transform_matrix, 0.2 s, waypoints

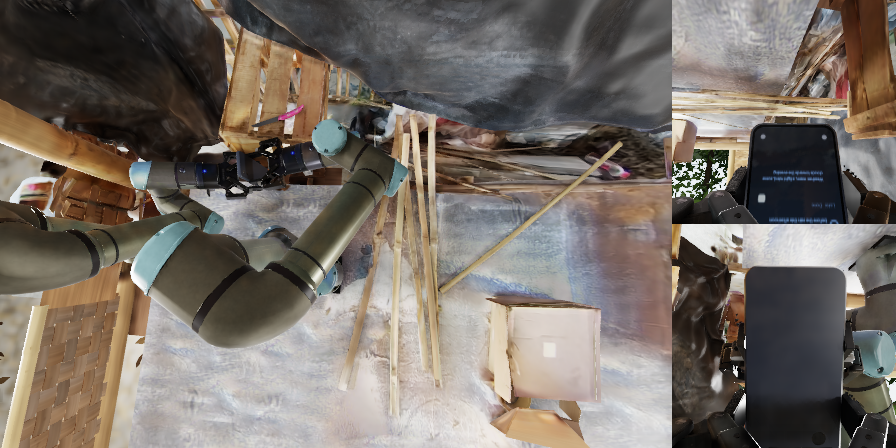R 290 -2 278, -19 96 -20, -98 -19 0, 76. L 292 -11 223, 18 -92 -34, 98 19 -1, 76. Camera 36 -287 984, 15 4 -99, 6 -100 -3
right matrix: 0.039 -0.981 -0.188 0.290 -0.199 -0.192 0.961 -0.002 -0.979 0.000 -0.202 0.278; gripper: 0.076
left matrix: -0.071 0.981 0.179 0.292 0.336 0.192 -0.922 -0.011 -0.939 -0.006 -0.343 0.223; gripper: 0.076

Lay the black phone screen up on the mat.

right matrix: 0.039 -0.981 -0.188 0.290 -0.199 -0.192 0.961 -0.002 -0.979 0.000 -0.203 0.278; gripper: 0.088
left matrix: -0.072 0.981 0.178 0.292 0.335 0.192 -0.922 -0.011 -0.939 -0.007 -0.343 0.223; gripper: 0.037
